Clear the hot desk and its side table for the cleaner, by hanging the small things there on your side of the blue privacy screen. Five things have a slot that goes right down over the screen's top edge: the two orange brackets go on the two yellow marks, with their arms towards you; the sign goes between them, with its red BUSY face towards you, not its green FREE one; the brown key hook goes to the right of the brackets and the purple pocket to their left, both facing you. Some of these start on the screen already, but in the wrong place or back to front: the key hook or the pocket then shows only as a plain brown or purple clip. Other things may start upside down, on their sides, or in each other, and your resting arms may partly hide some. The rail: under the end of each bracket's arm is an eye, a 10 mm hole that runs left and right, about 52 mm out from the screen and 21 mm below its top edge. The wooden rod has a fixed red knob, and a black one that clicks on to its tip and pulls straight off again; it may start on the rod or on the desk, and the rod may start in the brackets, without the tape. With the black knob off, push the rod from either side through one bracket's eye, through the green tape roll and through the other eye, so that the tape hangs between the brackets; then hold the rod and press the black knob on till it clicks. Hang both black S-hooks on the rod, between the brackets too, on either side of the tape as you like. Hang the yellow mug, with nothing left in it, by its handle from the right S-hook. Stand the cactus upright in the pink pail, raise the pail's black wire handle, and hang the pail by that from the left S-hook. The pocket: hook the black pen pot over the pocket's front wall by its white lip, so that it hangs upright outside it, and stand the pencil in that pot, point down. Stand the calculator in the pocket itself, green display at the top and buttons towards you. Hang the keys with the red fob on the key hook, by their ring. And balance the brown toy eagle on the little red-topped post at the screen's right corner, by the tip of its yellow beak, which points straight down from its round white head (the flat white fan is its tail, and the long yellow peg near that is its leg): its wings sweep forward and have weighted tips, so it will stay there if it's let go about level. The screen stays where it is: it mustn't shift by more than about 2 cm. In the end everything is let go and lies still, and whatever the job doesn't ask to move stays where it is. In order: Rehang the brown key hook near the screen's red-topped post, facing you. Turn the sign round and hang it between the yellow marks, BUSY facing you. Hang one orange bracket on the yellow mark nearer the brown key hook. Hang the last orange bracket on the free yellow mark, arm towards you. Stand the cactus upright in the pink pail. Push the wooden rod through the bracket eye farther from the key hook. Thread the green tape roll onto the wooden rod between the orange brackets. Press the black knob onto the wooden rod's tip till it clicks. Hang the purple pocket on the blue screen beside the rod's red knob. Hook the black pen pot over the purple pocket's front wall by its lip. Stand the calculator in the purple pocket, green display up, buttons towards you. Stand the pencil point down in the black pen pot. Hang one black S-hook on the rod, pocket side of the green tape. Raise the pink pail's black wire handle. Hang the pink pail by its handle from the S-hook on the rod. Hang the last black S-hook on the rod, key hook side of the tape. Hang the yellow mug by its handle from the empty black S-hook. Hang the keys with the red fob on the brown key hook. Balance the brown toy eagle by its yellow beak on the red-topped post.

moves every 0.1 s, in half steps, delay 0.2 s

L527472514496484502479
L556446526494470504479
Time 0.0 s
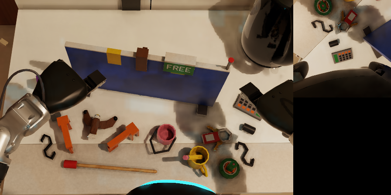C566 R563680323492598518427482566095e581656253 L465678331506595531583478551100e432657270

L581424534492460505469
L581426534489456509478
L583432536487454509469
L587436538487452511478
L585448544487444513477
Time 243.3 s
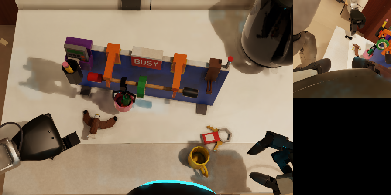C566 R552673295405532502487457589034e585631250 L450703312503596527597491524044e427638272

L481526491468484500500
L484512495484490501500
L490502497496494502500
L496502498
L498502498
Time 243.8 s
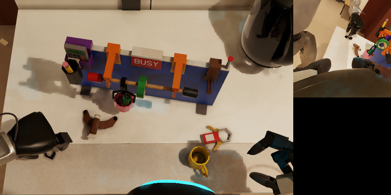C566 R552673295405532502487457589034e585631250 L445709311500600501593499536044e429642276

L494502498
L494502498
L494502498
L496502498
hold
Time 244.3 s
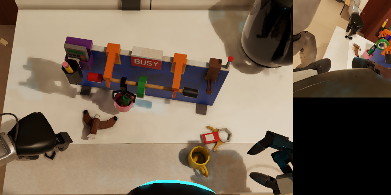C566 R552673295405532502487457589034e585631250 L445710311500600501593499537044e429642276

hold
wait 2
L500516500
L500532502500502498500
L498538504500502500492
L494534502500502502492
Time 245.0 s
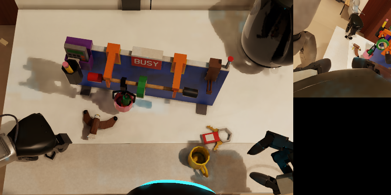C566 R552673295405532502487457589034e585631250 L445712310501600500593499538044e430643276

L496520500500502502470
L498508500500502502473
L502502498500504500481
L502502498500504500493
L502502498500504500493
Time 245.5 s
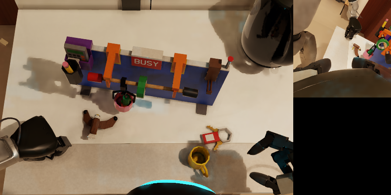C566 R552673295405532502487457589034e585631250 L444716311500600500593500538021e432647278

L502502498500502500493
L502494498
L504486498
L502480498498498498490
L502478500496496496490
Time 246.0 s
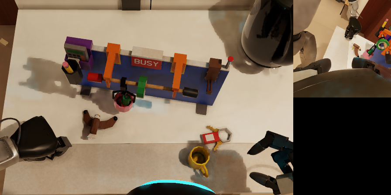C566 R552673295405532502487457589034e585631250 L445716310501600500593499537021e431647278

L502478500491492491490
L504478500487488487490
L506474498483482483490
L508470497481480481490
L522458496474472474490
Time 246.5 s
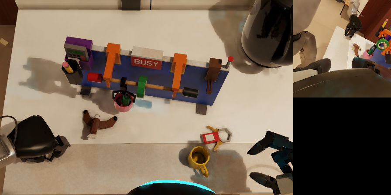C566 R552673295405532502487457589034e585631250 L445712309506599492591498542021e430644277

L534448495468466468490
L552436498463462463490
L568432499459462459490
R482500507491504519500 L590420503454458453490
R463498517481506536500 L605414504448454452490
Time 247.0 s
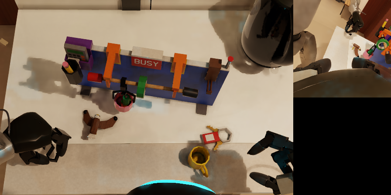C566 R552673295405532502487457589034e585632251 L452702307530591472577495563021e429640275

R446498528470510556504 L617412511448454452490
R438498533465510563500 L617416513448454454490
R435496537461512569505 L615422513451458458490
R433498537459510569500 L609424516453462461490
R431496537459512571506 L608426520455466463490
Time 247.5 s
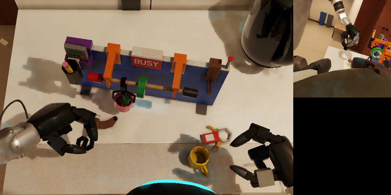C566 R541673299400500503503471596034e584638256 L472687309564566461553499585021e428633274

R431496537459510571506 L606428522457468463490
R434494533461510569505 L600430523461468465490
R438490533463510567500 L592432523464470469490
R450486532468510561500 L586432526466470468490
R452484528472508558500 L584432526466472468490e529516540
